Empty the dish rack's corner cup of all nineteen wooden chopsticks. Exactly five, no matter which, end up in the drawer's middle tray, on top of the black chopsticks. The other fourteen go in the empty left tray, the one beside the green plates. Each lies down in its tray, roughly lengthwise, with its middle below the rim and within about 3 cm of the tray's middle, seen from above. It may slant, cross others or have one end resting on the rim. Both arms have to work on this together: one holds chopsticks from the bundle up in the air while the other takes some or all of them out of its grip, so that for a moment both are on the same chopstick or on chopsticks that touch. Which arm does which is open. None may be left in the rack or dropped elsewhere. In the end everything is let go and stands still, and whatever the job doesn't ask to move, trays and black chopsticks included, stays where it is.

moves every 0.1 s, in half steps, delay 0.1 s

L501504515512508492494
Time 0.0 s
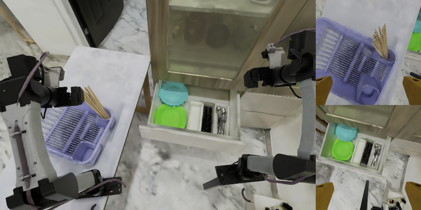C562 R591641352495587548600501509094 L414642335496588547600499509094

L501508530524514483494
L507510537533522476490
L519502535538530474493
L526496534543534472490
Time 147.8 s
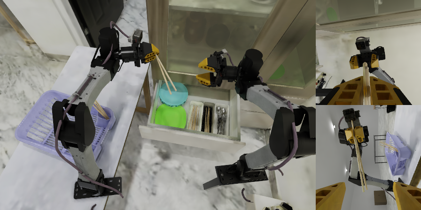C562 R535645367401500510500600497062 L502636382599506511507401490005

R490488509 L555544496478512496496
R495498509 L546530497484510496496
R498504506 L546524497487508495496
R498506506 L545518496489508496496
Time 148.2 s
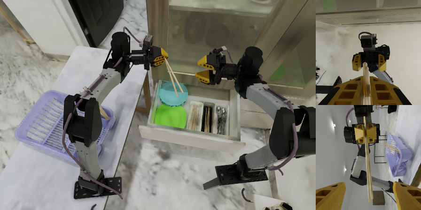C562 R534642367401500510500600499062 L509642382600504505504400498005

R498506506 L540512496491508496496
R498506506 L534510496493506497496
R498506506 L531510497495504496496
R498506506 L529510496497504497496
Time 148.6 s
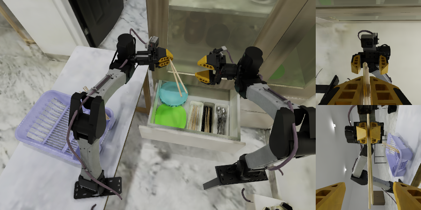C562 R534642368401500510500600499062 L514643382600501502501400500005

R499506504 L529512496494504498496
R499508504 L529512496494504498496
R499508504 L525510497
R499508504 L519506496
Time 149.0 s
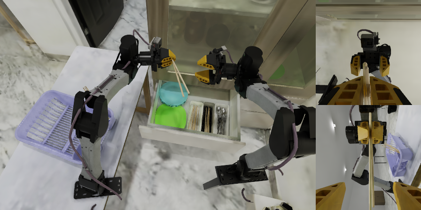C562 R534642368401500510500600499062 L516644382600500501500400502005

R499508504 L514506497
R500506504 L514504497
R500506504 L514504497
R499504502 L514504497
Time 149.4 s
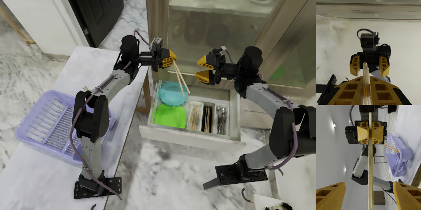C562 R534643368401500510500600498062 L516644382600500500500400503005

L514504497
L514506497
L514506497
L511506498
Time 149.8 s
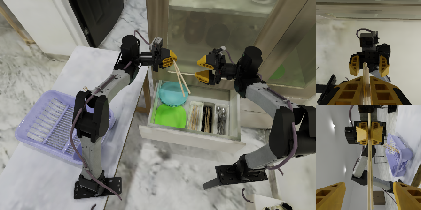C562 R534643368401500510500600498062 L517644381600500500500400503005

L508504501
L506504500
L506504500
L506504500
L506504500
L506504500
L504504500
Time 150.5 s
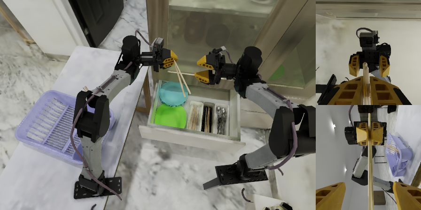C562 R534643368401500510500600498062 L518644381600500499500400502005

hold
hold
hold
R471500502 L499500502
R441500503500502500500 L500500500
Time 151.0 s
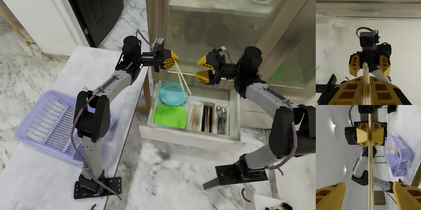C562 R533643368401500510500600498062 L518644381600500499500400502005

R438498506
R435496511502506501494
R433492517504508500494
R443494514504508501500
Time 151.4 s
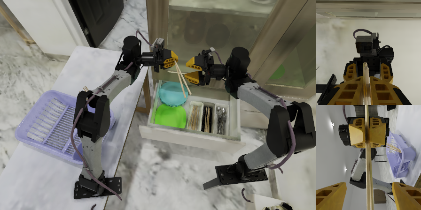C562 R520644368400501508500600497057 L518644381600500499500400502005

R458494514504508501491
R468496516502508501491
R480494512502506501477
R493494508504504501480
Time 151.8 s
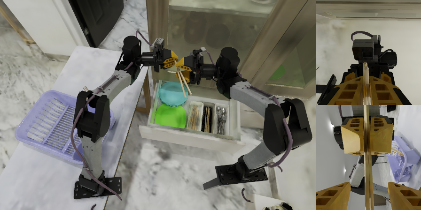C562 R513644369401501510500600497038 L518644381600500500500400502005

R502496507502504501491
R502496505
R500496504
R501496503
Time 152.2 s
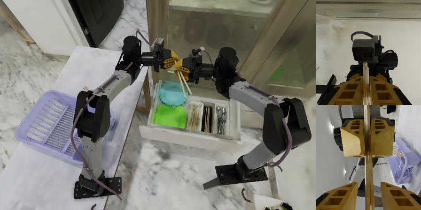C562 R513644369401501512500600497029 L518644381600500500500400502005

R501496503504500501472
R501496503504500501472
R502496501504500501492
R502494501
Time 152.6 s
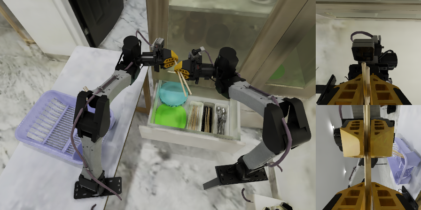C562 R513644369401501512500600497004 L518644381600500500500400503005

R502494501
R502496501
R502496501 L501500498502502501529
R502496501 L501500498502502501530
R502494501 L501500498500502500518
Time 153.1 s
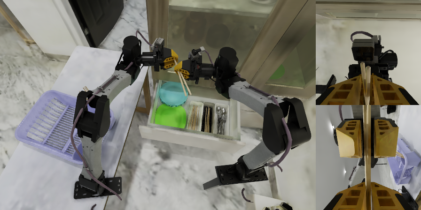C562 R513644369401501512500600497003 L518644381600500500500400503033

R502496501
R502496501
hold
R528504500503502499498 L468500498500500500508
R554510499 L438500500500500500508
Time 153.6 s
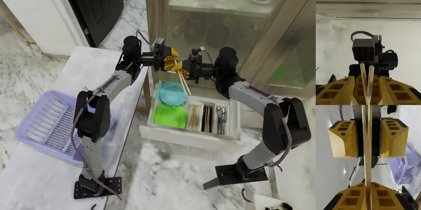C562 R513644369401500512500600498003 L518644381600500500500400503037

R574516497503502499498 L415498497
R566518491 L423478498
R554536489503502497498 L433460485512498507505
R547550490508504497498 L441454469516494513505
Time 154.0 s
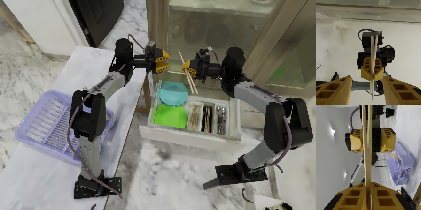C562 R522647372401501515501600495003 L507649383600503502503401511043

R552568499506508496498 L440448462535494516500
R555578506506510496498 L441444464547492518500
R554590510502510494498 L441450475550488520500
R554600510498512493498 L446450483554486521500
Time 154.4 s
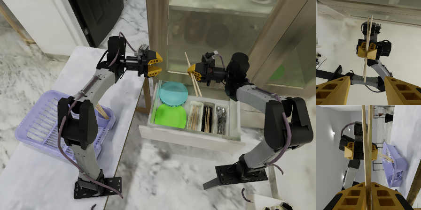C562 R530655375402502521502600499003 L499648375599516504515402511045

R552598509498510493498 L448444484555486524507
R552594509501510492498 L448440484553484525507
R552594509501510492498 L447440486550484526500
R537568499502506494498 L460448493540488518500
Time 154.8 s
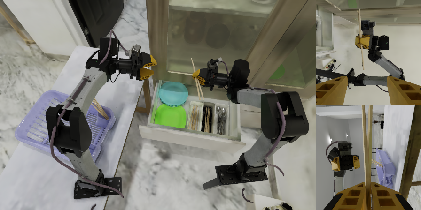C562 R537669379404506528505600497003 L493645371595528513528404499051

R536568497504506495498 L459452495538488519500
R537576499504508495498 L454458491533488521500
R544594502498510493498 L448456484534484524500
R544604502495510492498 L444448483537484525507
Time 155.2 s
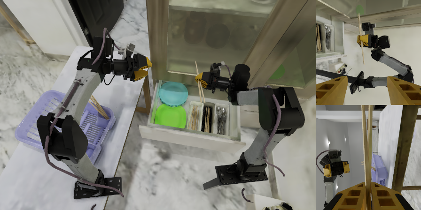C562 R542679381406507532507600498003 L487644368591537521539408491051

R544598502499510491498 L444450478535484526507
R542596501504510491498 L442462478530484529500
R540598501502510490498 L441474479527482530505
R539598500500510489498 L439476481527482530505
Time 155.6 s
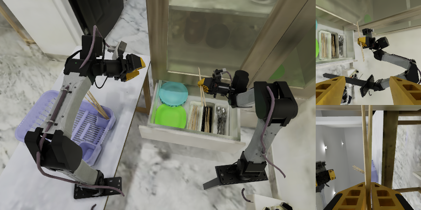C562 R547693384408511537511599496003 L480638364583545533552416484060

R537596499502510488498 L438478476524482531500
R535592503505510487498 L437488474520484531500
R535590505505510487498 L435494475517484533500
R535588509507510488498 L435496475517484534500
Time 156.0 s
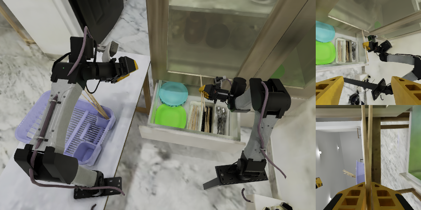C562 R551710384410517540515598492003 L472635359573553543565427481063

R535582516509510488498 L434496472517484534509
R535582516509510488498 L431498469516484536509
R535582514507510488498 L429500468514484536505
R527554508506506490498 L447500482511488526500
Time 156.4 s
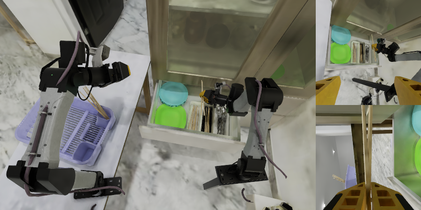C562 R555724386413522544520598491004 L463635354560562551578440482072

R529554509508506490498 L445502481509490527506
R530560512508506490498 L442508473506488530505
R532582510504508489498 L431508467506486534500
R534588507502510488498 L428502464508486535506
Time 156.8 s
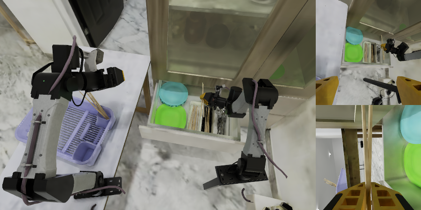C562 R557735388415525547524597491003 L456636350548568555586451485077

R535584509505508487498 L425506462507488537506
R534582511507508488498 L424510464504488538500
R528554506506506490498 L445508476504490527500
R520528499505504493498 L440508472504490529506
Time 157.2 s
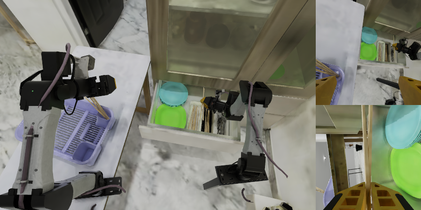C562 R561749390419530550528595489003 L447636344534573559593466489082

R513506499506502496498 L436512467501488530506
R513500499505500498498 L433512463502488533500
R512502496 L450506474503492525500
R512502496 L456506476501492524506
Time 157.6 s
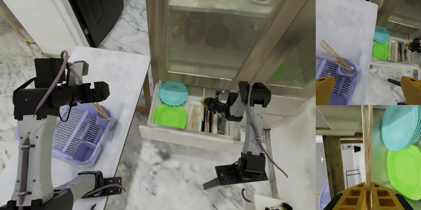C562 R561749390419530551530595491003 L439637339521576561597479493088

R513502494 L459508480498492521506
R511502494 L457510477499492519500
R512502492 L461506478500492517500
R512502492 L467506481501494515500
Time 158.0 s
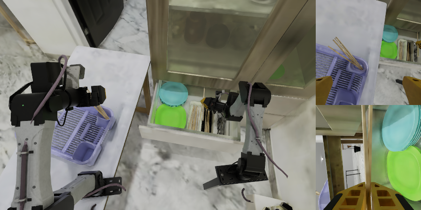C562 R561749391419530551530595491003 L435638337513577562599487495093

R512504492 L470504482499494513500
R512504492 L472506483499494513500
R512502492 L474506484499494513500
R512502492 L474504484498494512500
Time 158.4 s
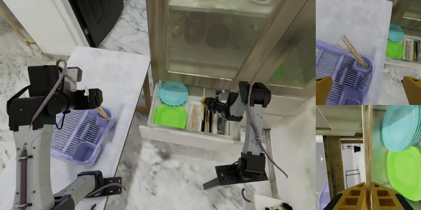C562 R561749391419530551530595491003 L432639335508578562600492496093

R512504492 L479504488499496508500
R512502492 L482502491500496506500
R512502492 L488502493
R512502492 L490500494
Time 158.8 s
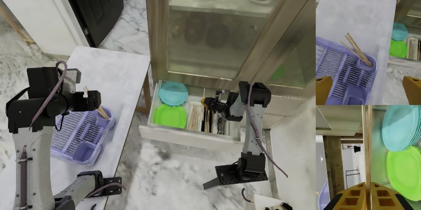C562 R561749391419530551530595491003 L431639334506578562600495497093

R510502491 L490500494
R512504492 L490500494
R507502492 L491500495
R504502491 L491500495
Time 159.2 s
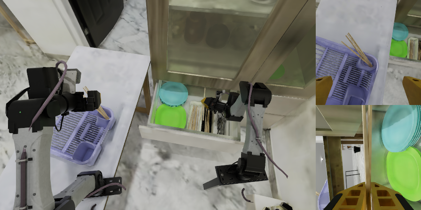C562 R562749391420530552530595492003 L430639334506578562600495497093

R504502491 L491500495
R504502491 L491500495
R504502491 L491500495
R504502491 L491500495
R504504491 L494502498
R504502491 L496502499
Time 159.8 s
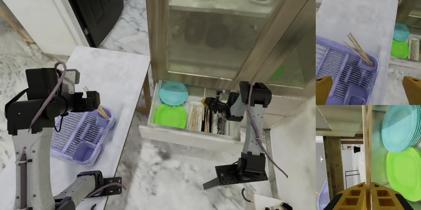C562 R562749391420530552530595492003 L430639334504578563600496498093

R502502490
R500502489
R499502491
R499502491
R499504491
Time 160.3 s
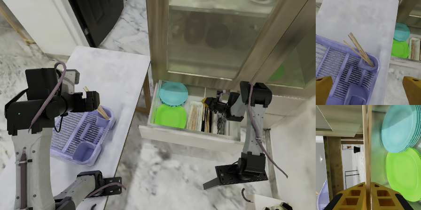C562 R563749391420530552531595493003 L429639334504578562600496498093

R499502491
R499504491
R499504491
R501502492
R499502491
R499502491
R499502491
R499504491
R497532492497500497498 L495506513505504491494
R492562493497500492498 L489512528510510485494
R489586496496500488498 L492512542517516479500
R489592502498500484498 L502512546518524475492
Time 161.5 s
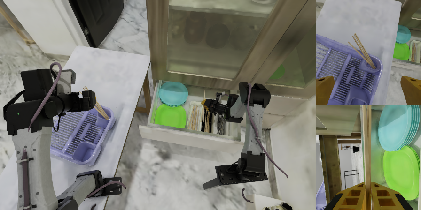C562 R563757389421533551532594489003 L425641337506575566600493500088

R484588507501500481498 L506514545517526472492
R481586510502500477498 L508514546518528470500
R484558507502500484498 L515510534513524477500
R487560506499500474498 L513510539516526474493
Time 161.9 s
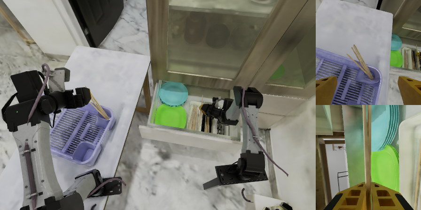C562 R561771389424540550540591488003 L422644343519568571598482491081

R488570508497500464498 L506510552522528470493
R489558511502498468498 L505512543517524472500
R491558507502498462498 L507518543517528468493
R495558507498498456498 L503510553524530466493
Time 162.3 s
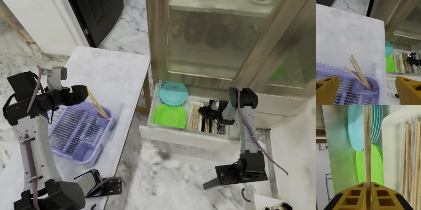C562 R560780389430553548552584484003 L420647350532558575594472481071

R495560509498498450498 L498516561528532461489
R494556510499498446498 L500524560527534457492
R498552510498500444498 L502520556526534454490
R502550507496500443498 L501516554525534452493
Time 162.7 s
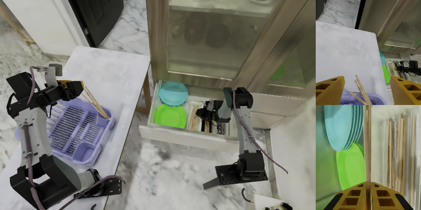C562 R558789388443571542571568481003 L415651362548539578587464465057

R504542512498500444498 L511530539521532452491
R506536517498500444498 L519548522515532455494
R506532517498502444498 L532562495503524460500
R509528516499502442498 L537566476493518467500
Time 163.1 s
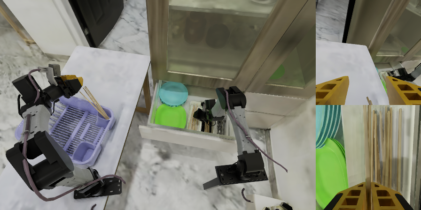C562 R558796387463586537587546480003 L415657369562519576576460449048

R509526514499502442498 L540560468490512477500
R513524511498502444498 L537556471491510484500
R515522510499502446498 L534550474495508490500
R516520508500502451498 L530540477497506492500
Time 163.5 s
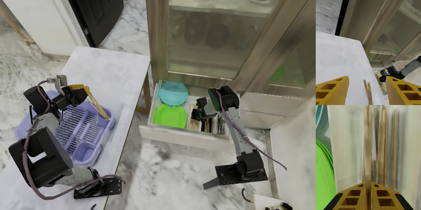C562 R558800387486594532596521480003 L418668364564517575572453449048

R513516510501502458498 L529532481497506492500
R511508511503502469498 L524518488498508493500
R509502510505502481498 L523512492500508496500
R506500507504502489498 L523512492500506496500
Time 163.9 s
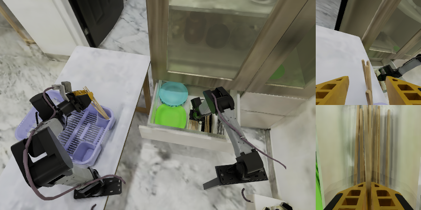C562 R559802388500595531598506480003 L420673361564516575571451449048

R502500505503502493498 L523516492500506496500
R500500504503502493498 L522516493498506495500
R499500504502500494498 L519514495498506495500
R499500504504500495498 L519514495500506496500
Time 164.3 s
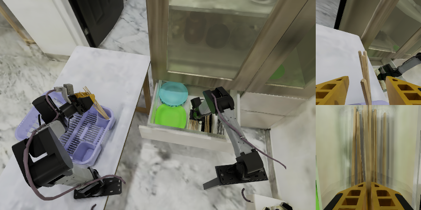C562 R560802388502595531598505479003 L422675360565516575571452449048

R497500503504500495498 L519516495499506497500
R497500503 L517514496496506494500
L513510499497506497500
L513508501497506497500
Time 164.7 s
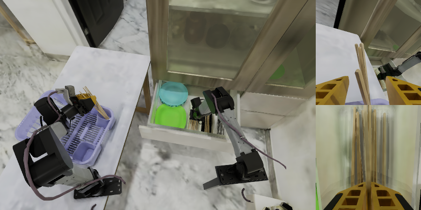C562 R560802388502595531598505479003 L423676359565516574571452448048

L513506501497506497500
L513506501497506497500
R497500503 L513506501499506497500
L512504502
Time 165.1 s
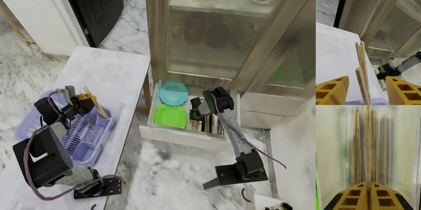C562 R560802388503595532598503480003 L423676359565516574571451449048

L513504501
L513504501499506497500
L513504501
L512504502499506497500
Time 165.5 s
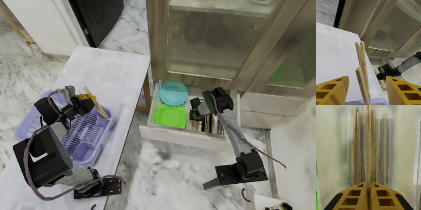C562 R560802388504595532598503480003 L423676359565516574571451449048

L512504502
L513504501
L513504501
L513504501499506497500
L513504501
L512504502
L510504502
L506502500
L504500500
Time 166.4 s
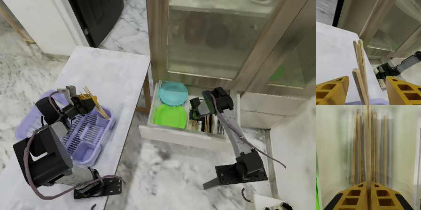C562 R560802388504595532598503480003 L424677359566516574570451448048

L504500500
L504500500
L504500500
L504500500
L504500501
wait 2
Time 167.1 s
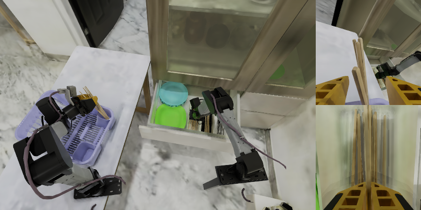C562 R560802388504595532598503480003 L424677359567516573569450448048

L500496500
L502496501
R500502500500500500514 L499496502502500501460
R500500500500500500510 L499496502502500501460
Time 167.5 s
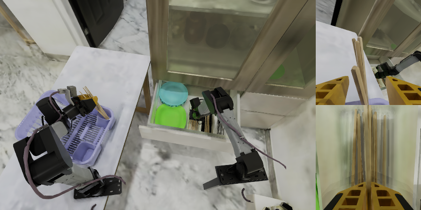C562 R560802388504594533598503480006 L424677359567516573569450448025

R500500500500500500506 L499496502502500501475
L499496502502500501494
hold
L497500503
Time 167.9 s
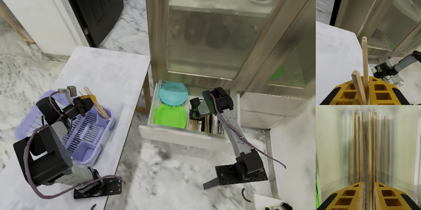C562 R560802388504594533598503480013 L425677359568515572568449447003

L497500503
R496484511502500501500 L492476510505498504498
R492468525506500502500 L487452516507498505498
R492440525 L479418526509498505498
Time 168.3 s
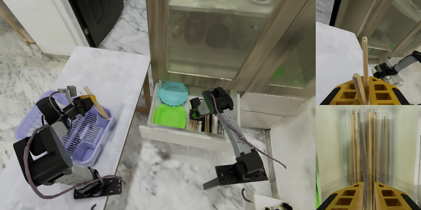C562 R560802388504594533598503480013 L424676359568515572567448447003

R493414523 L472386534510498508498
R493388523 L467366535512498509498
R492376525506500502500 L464358531515498510498
R490372515506500513500 L477364527506500502498
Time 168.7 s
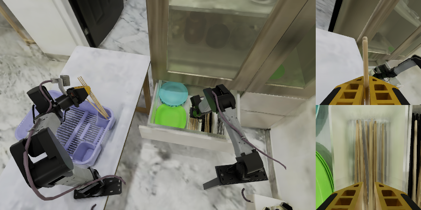C562 R559791390504594534598503480013 L421661366568516571567447448003

R490372503505498526500 L487370523497500492498
R490380492505496536507 L503394514489502485498
R490384494506494545507 L517422507480502475498
R497414497505496536500 L517452500483502478498
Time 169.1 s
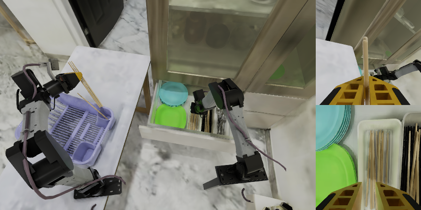C562 R557774389490593536597518482019 L419646369569516571564441452003

R494414493504494538505 L525458501478504474498
R488408487505492543505 L530454501473504470498
R490418487503492536500 L525456501479504477498
R491406496506492539500 L532460502476506474498
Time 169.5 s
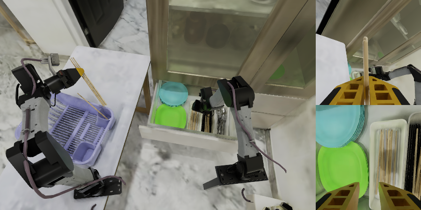C562 R556764388473589537592535483024 L424642370572516568555428459003

R488398491507492542500 L542460501472506472498
R491414490506492534500 L538464502475506475498
R490410492507492537509 L552468503475508475498
R490406487506492539509 L564468508475510475498
